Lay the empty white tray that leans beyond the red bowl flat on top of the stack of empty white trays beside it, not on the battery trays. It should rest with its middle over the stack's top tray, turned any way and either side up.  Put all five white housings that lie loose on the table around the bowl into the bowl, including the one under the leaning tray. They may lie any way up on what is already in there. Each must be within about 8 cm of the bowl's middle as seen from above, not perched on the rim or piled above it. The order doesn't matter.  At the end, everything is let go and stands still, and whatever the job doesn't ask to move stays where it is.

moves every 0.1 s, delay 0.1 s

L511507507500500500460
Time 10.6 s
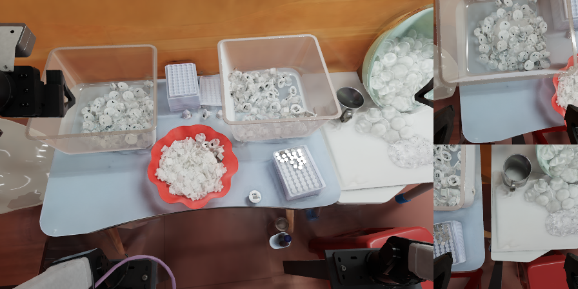C564 R604586319499588547600498506090 L428586314499588548600500503090

L522514515500500500460
L530520521500499500460
L530521524500497500479
L527520527501495500488
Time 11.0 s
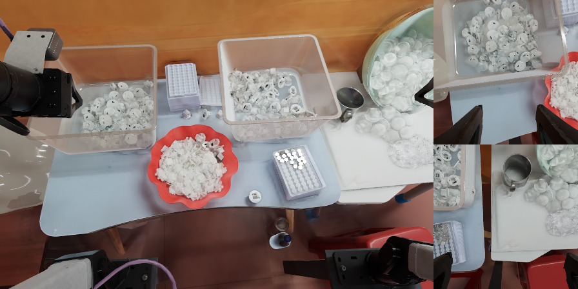C564 R604586319499588547600498506090 L437592318501589546600500498033

L526520528502495500500
L518514522503494500500
L518513522503494500500
L521514523503495500500
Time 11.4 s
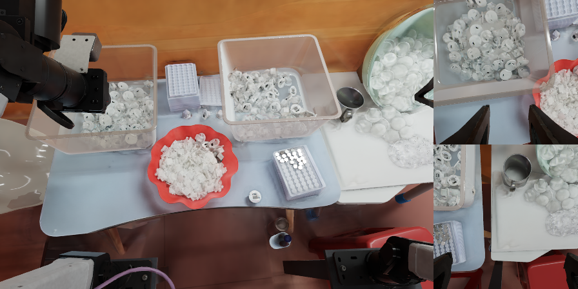C564 R604586319499588547600498506090 L446598324500589546600500500031

L527519526502496500500
L522517521501496500500
L521516521501496500500
L522515523502495500500
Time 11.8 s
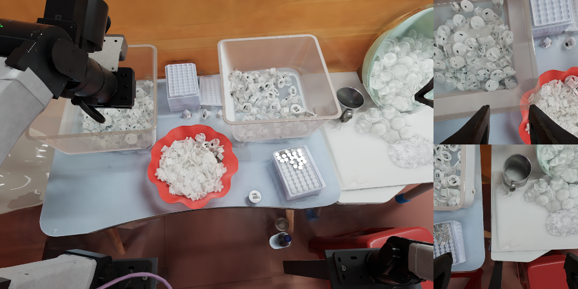C564 R604586319499588547600498506090 L454604331500589545600500500031

L527518525502496500500
L522514521502497500500
L522513522502496500500
L523512524503496500500
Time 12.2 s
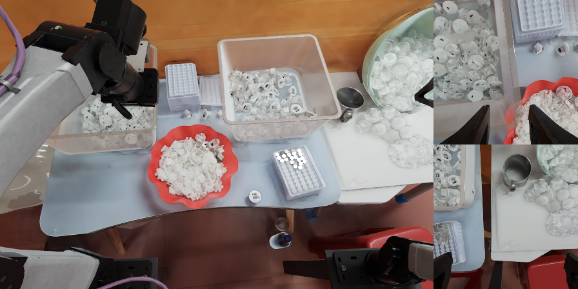C564 R604586319499588547600498506090 L463611336499590544600501501031

L529514527503497500500
L524509523503497499500
L524507524504497499500
L525507526504497499500
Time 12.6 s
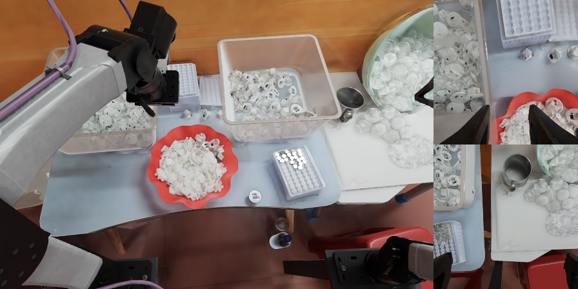C564 R604586319499588547600498506090 L471618341499591542600501501031

L528510528504497499500
L525510523503498500500
L520508519503497500500
L515503518503497500500
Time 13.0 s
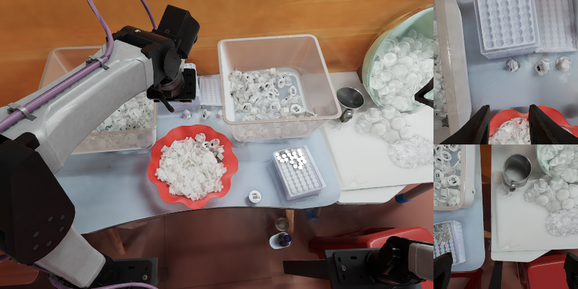C564 R604586319499588547600498506090 L479623347498590543600501502031

L514502517503497500500
L512502515503498500500
L510503512
L509502511
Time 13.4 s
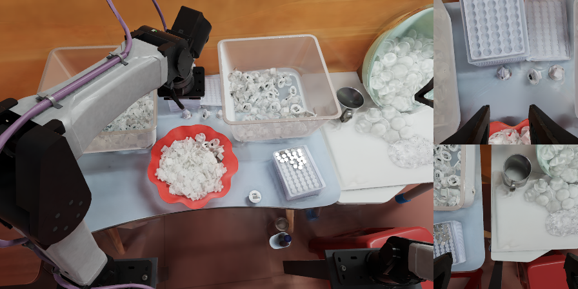C564 R604586319499588547600498506090 L483625351498590544600501502031

L508500511
L508500511
L508501509
L507501509
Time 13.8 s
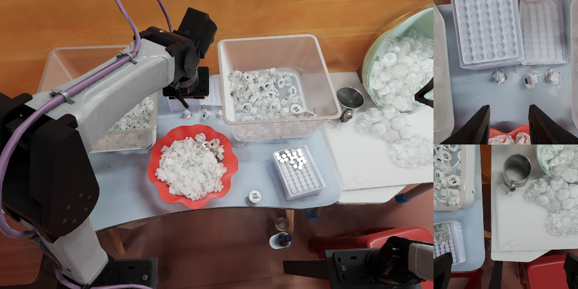C564 R604586319499588547600498506090 L485627352498590544600500503031

L505500507
L503498507
L502497506
L502496505
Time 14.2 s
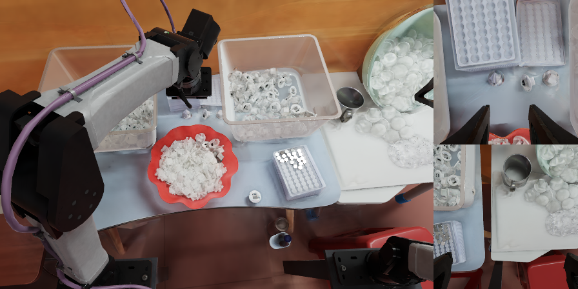C564 R604586319499588547600498506090 L486627353498590544600500503031

L501497505
L501498505
L501498504
hold
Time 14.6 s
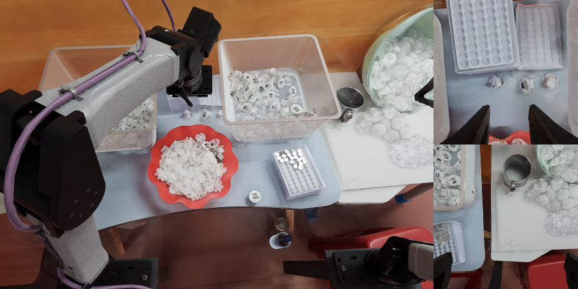C564 R604586319499588547600498506090 L486627354498589545600501504031

hold
hold
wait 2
L497516499497497499500
L494530498495494498500
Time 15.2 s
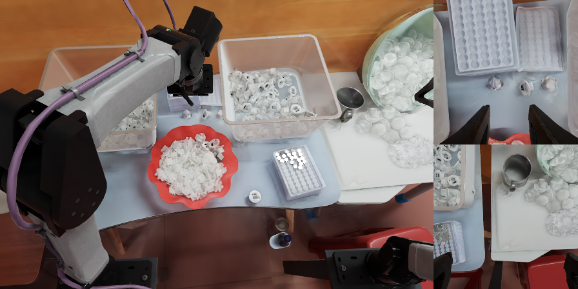C564 R604586319499588547600498506090 L487627355497589546600501504031

L494530498495495499500
L493536496494495499500
L492535498495495498500
L492534499496495497500
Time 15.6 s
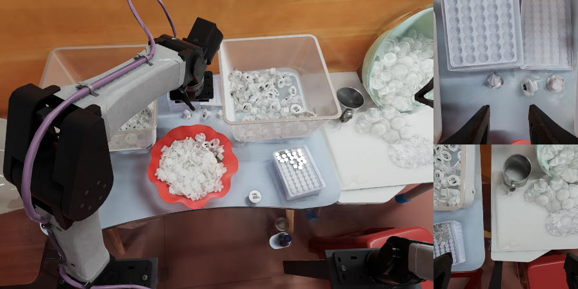C564 R604586319499588547600498506090 L486635354495591542600501509031

L492532499496495497500
L494524498497496497500
L496520499497497497500
L496518498497498498500
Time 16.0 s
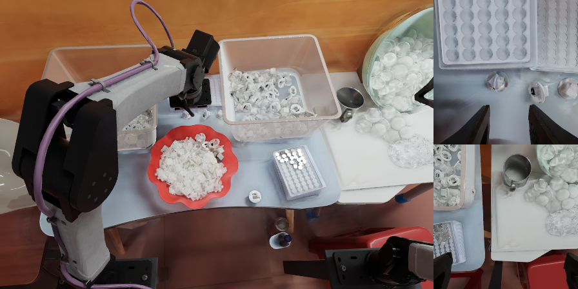C564 R604586319499588547600498506090 L485642355495592540599500513031

L495518498497499498500
L494519497497499498500
L494518496497499498500
L494518497497499498500
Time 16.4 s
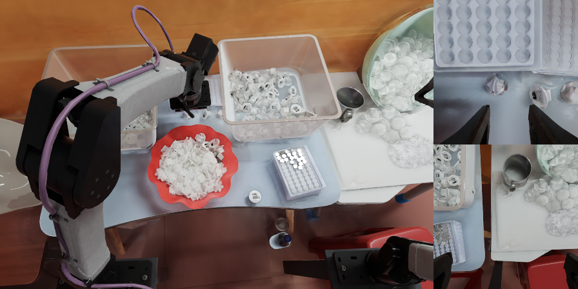C564 R604586319499588547600498506090 L484645355495592540599500514031

L495518496497499499500
L495516496497499499500
L495513495497499499500
L496510495497499499500
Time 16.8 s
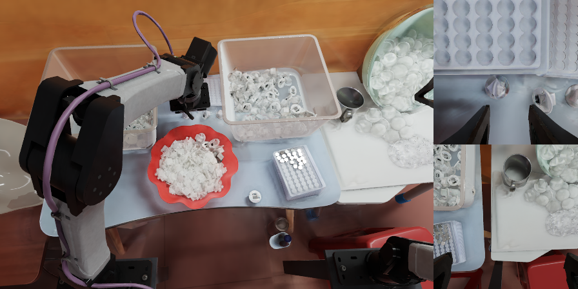C564 R604586319499588547600498506090 L484647356495592539599499514031

L495509495497499499500
L495509494497500499500
L495509494497500499500
L496508495497500499500
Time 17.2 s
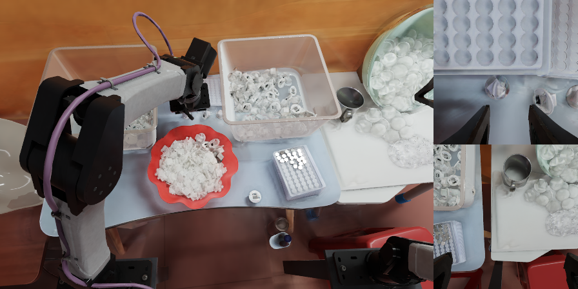C564 R604586319499588547600498506090 L483649355495592538599499515031

L498504497
hold
hold
hold
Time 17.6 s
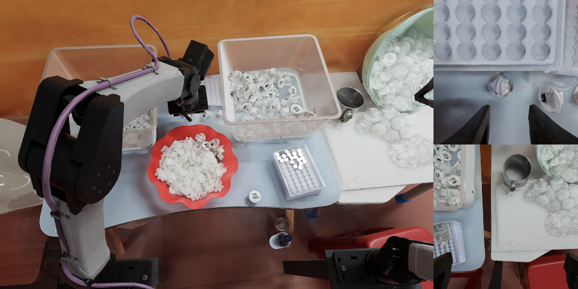C564 R604586319499588547600498506090 L483649354496593537599498515031

hold
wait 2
L497508502500500500507
L495515504500500500507
L494517504500500500505
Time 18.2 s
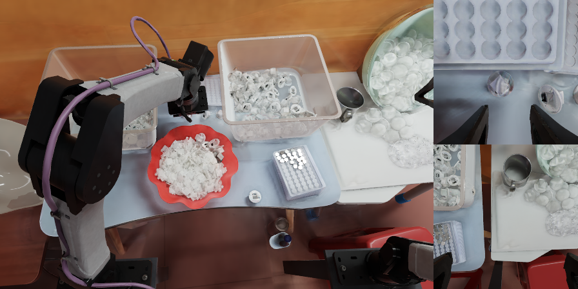C564 R604586319499588547600498506090 L482651354496593537599498516037

L495518505
L498514505
L500511506
L500509506
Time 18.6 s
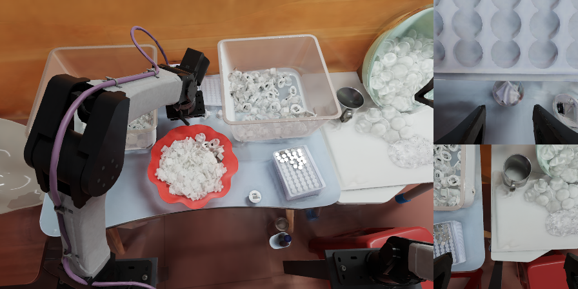C564 R604586319499588547600498506090 L480657355496593536599498516038

L500507505
L500507504
L500507503
L500509503
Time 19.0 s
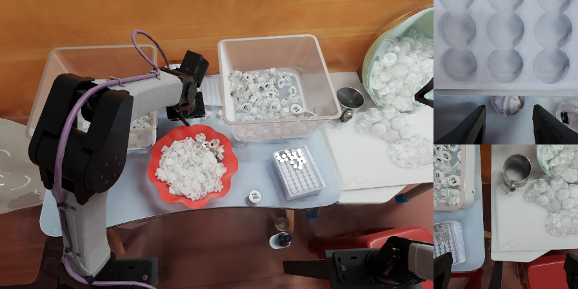C564 R604586319499588547600498506090 L480659356496593537599498516038

L500508503
L499505502
L500503501
L500501501
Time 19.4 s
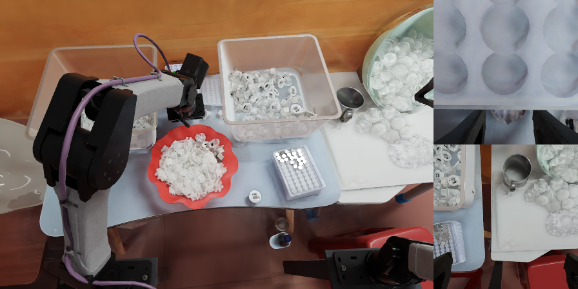C564 R604586319499588547600498506090 L480661357496593537599498516038

hold
hold
L500500501500500501495
L500500500500500501495
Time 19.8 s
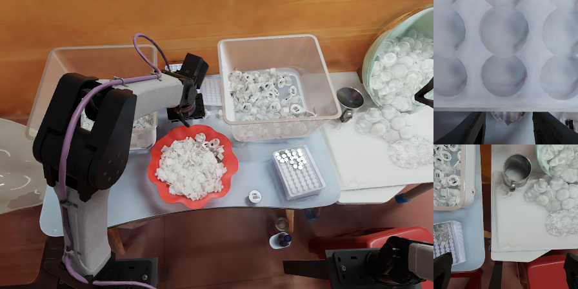C564 R604586319499588547600498506090 L480661357496593537599498516037

L500500500500500500492
L500499501500500500492
L500499501500500500492
L500499501500500500492
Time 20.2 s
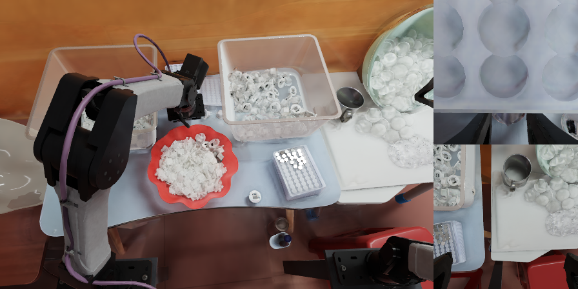C564 R604586319499588547600498506090 L480661357496593537599498516025

L500499501500500500492
L500499501500500500492
L500499501500500500495
L500499501500500500495
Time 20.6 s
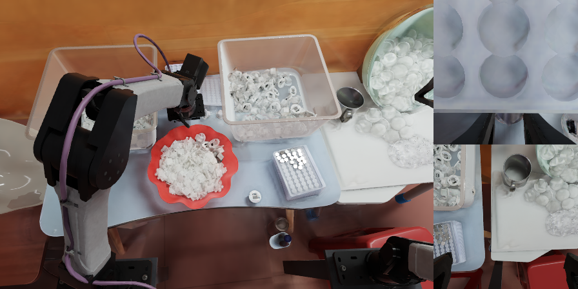C564 R604586319499588547600498506090 L480661357496593537599498515023

L500499501500500500506
hold
hold
hold
hold
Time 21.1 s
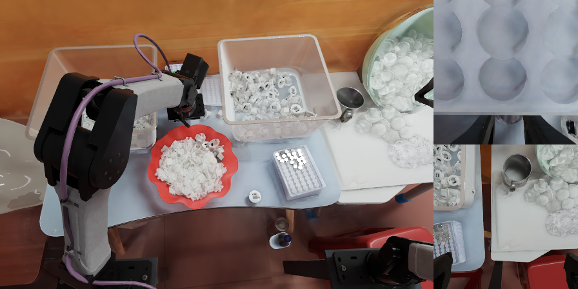C564 R604586319499588547600498506090 L480661357496593536599498515023

L503482493498500501500
L506464487496500502500
L509449476496500502500
L509437467
L508438455
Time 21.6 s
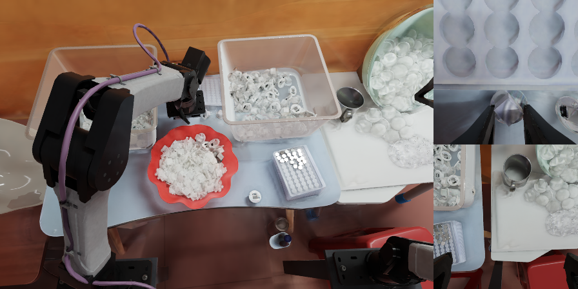C564 R604586319499588547600498506090 L481653353494595531599501515023

L505445450502498500500
L501466446502497501500
L498484444502496501500
L498493452502496501500
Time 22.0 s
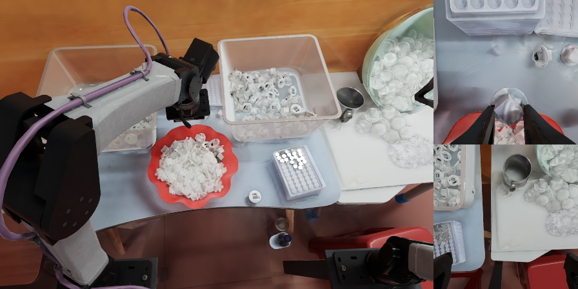C564 R604586319499588547600498506090 L484639338495594534599500514023

L498497457504496500500
L500497464507496499500
L500498470507496499500
L501500478507496498500
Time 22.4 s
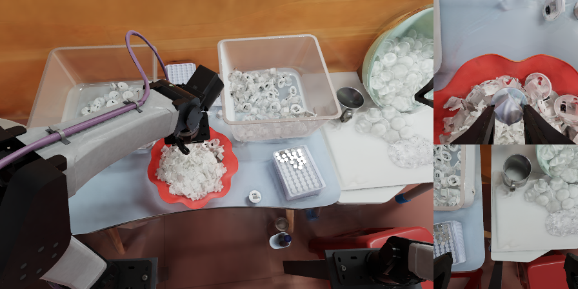C564 R604586319499588547600498506090 L484641324494594533599502514023

L501502486507496498500
L500504488507496498500
L501503490506497499500
L501499494506498498500
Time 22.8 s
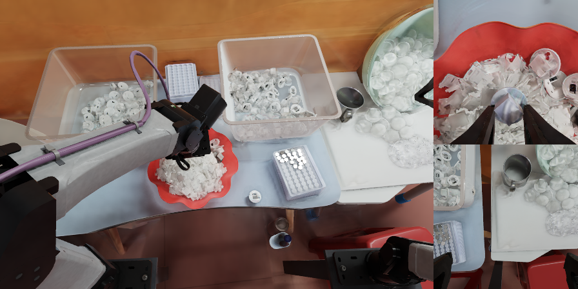C564 R604586319499588547600498506090 L484644319493594535599501516023

L501498497506498498500
L500499497506498498500
L500500496505498499500
L500501495505498499500
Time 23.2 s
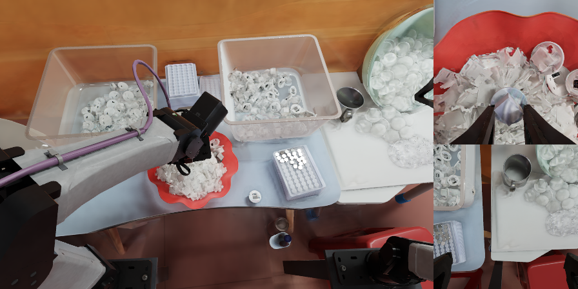C564 R604586319499588547600498506090 L484646318494593536599501516023

L500501496505498499500
L500501496504499499500
L499498498504499499500
L500496499504499499500
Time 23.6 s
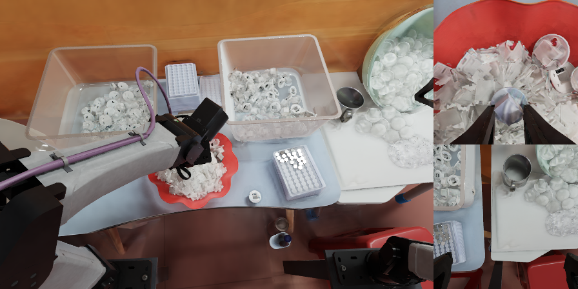C564 R604586319499588547600498506090 L485648317494593536599500516023

L499496498504499499500
L499496498504499499500
L498496497503499499500
L499495499503499499500
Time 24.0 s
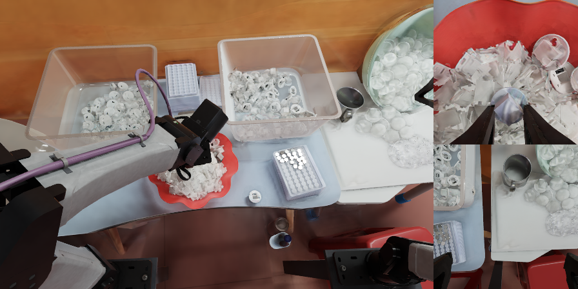C564 R604586319499588547600498506090 L484648317494593537599500517023

L500495501
L500498501
hold
hold
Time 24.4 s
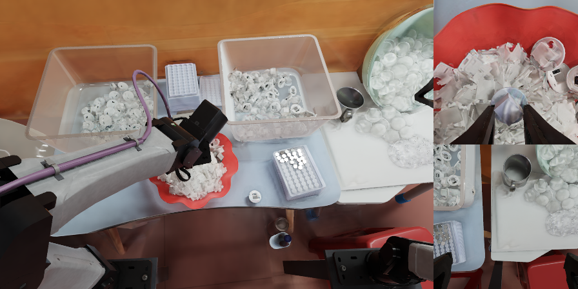C564 R604586319499588547600498506090 L484646317494592540598498517023

hold
hold
hold
L500498499500500500522
L500496499500500500522
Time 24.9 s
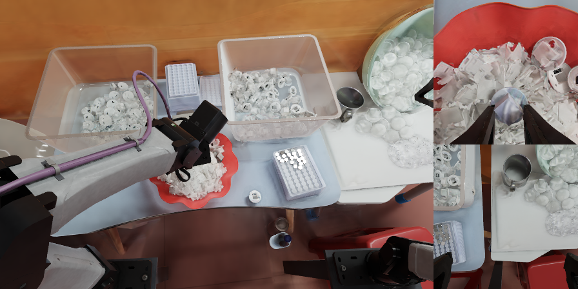C564 R604586319499588547600498506090 L484646317494592540598498518030

L500488499500500500514
L499481499
L512481491
L525483484499500500500
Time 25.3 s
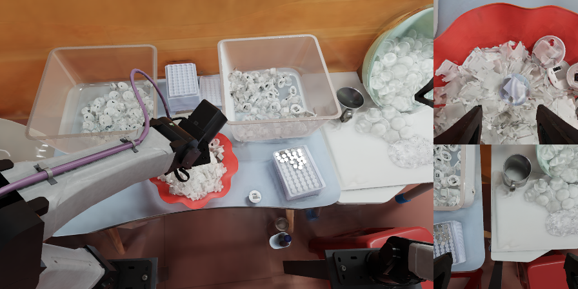C564 R604586319499588547600498506090 L485643316494591540598498518044

L529489481
L529494478497499501500
L527498477497497502500
L527500478496497503500
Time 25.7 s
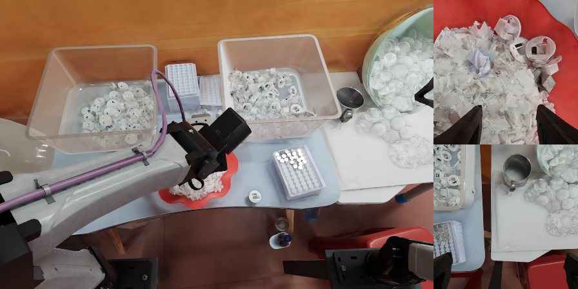C564 R604586319499588547600498506090 L496639309498591541599496514044

L529502476496497503500
L529502476496496503500
L528503477497496503500
L528505476497496503500
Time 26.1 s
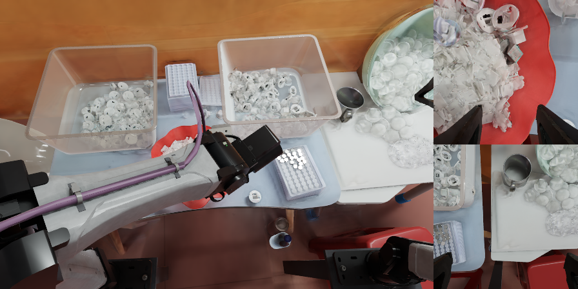C564 R604586319499588547600498506090 L508639301498592539599496513044

L529506477497496504500
L527507478497496504500
L526512480497497504500
L521516483498497503500
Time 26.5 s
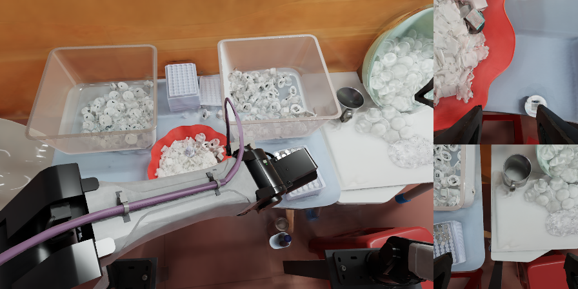C564 R604586319499588547600498506090 L520640294499593538599496514044

L517517486498497504500
L515516489498498503500
L511511493499498503500
L507511497499498503500
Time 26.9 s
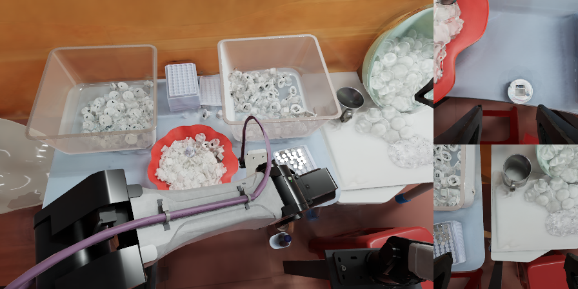C564 R604586319499588547600498506090 L525644290498593537599497515044

L505513499499498503500
L504514500499499503500
L505514500
L506513500
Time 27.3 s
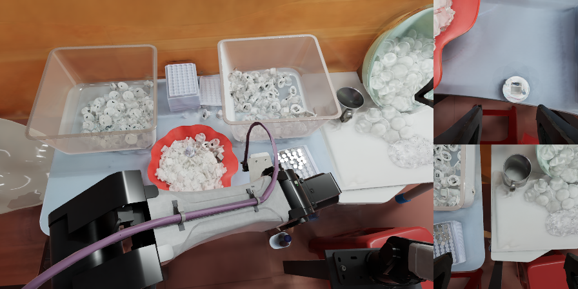C564 R604586319499588547600498506090 L527647289497593536599497516044

L506514500
L506514500
L505512500
L504509500
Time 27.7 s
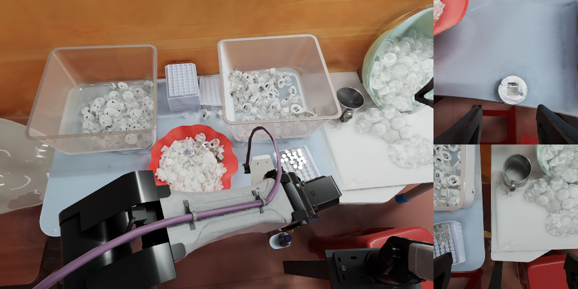C564 R604586319499588547600498506090 L528649289497593536599497516044

L503506500
L502505501
L501506501
L501506501
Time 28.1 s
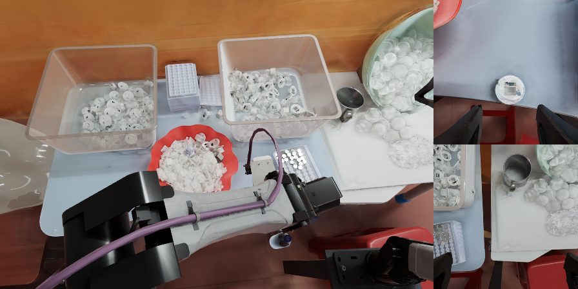C564 R604586319499588547600498506090 L529650289497593536599497516044

L499505500
L498503500
L498500500
L498500500
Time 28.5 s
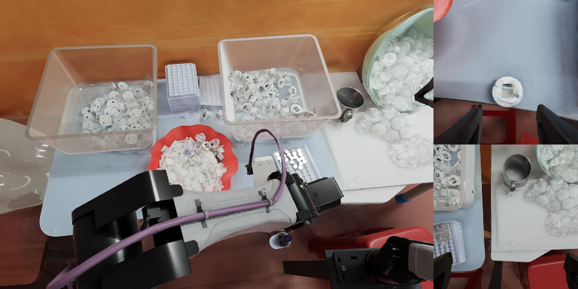C564 R604586319499588547600498506090 L529651289496593536599498516044

L498500500
L498501499
hold
hold
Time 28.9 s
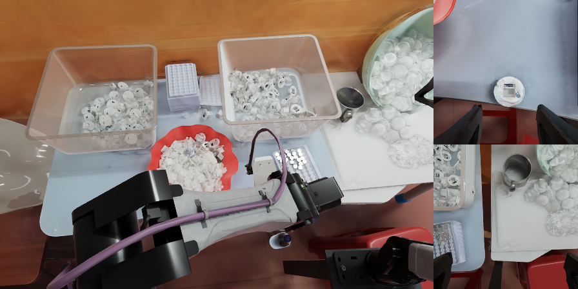C564 R604586319499588547600498506090 L529651289495593536599499516044

hold
L500508501
L500515502
L501518502
L501519503
L500514502
